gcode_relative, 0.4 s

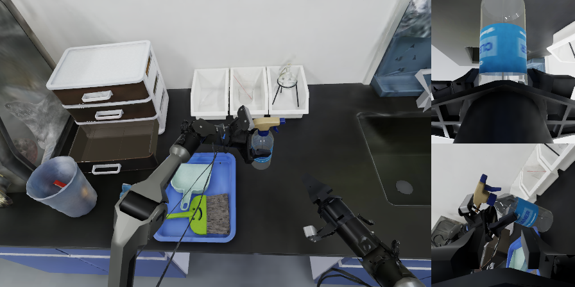R 317 -170 232, 86 51 -7, 16 -39 -91, 44. L 476 -58 188, 21 -85 -49, 97 24 1, 69. Camera -8 -4 852, 58 11 -81, 7 -99 -9

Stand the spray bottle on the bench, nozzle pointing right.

T1 G91 G1 X0.0 Y0.0 Z0.0 A0.0 B0.0 C0.0 S44.0
T2 G91 G1 X-0.1 Y-0.2 Z-1.2 A0.2 B-0.1 C0.0 S27.8
